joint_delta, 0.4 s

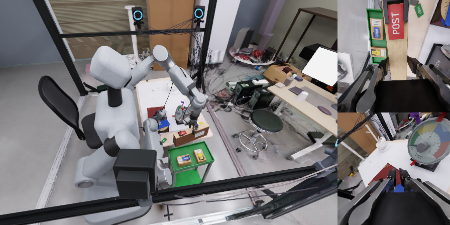R joints -32 73 -51 119 72 -14 50, 312 263 134, 48 74 -47, 60 -67 -44, 13. L joints 119 84 -78 -88 -28 -20 58, 459 -13 176, 2 -1 -100, -17 98 -1, 46. Camera 126 -650 1070, 17 68 -71, 97 -23 1

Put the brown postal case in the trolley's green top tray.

R500500500500500500500501 L603516458515609491490455
